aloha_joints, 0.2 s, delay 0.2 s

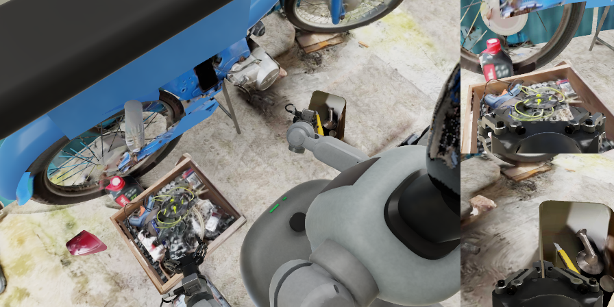R joints -64 78 15 91 52 -9 76, 407 -380 151, 33 -65 -68, -85 -52 8, 3. L joints 114 -65 -51 -115 -22 10 19, 304 340 250, 79 -20 -58, -25 -97 -1, 97. Camera 101 295 1281, 31 -25 -92, -63 -77 0
[1.994, -1.131, -0.898, -2.004, -0.377, 0.178, 0.338, 1.00, -1.109, 1.364, 0.256, 1.587, 0.906, -0.157, 1.332, 0.03]

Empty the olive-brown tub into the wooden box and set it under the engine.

[2.020, -1.120, -0.943, -1.998, -0.402, 0.164, 0.368, 1.00, -1.226, 1.253, 0.033, 1.813, 0.842, -0.307, 1.183, 0.00]
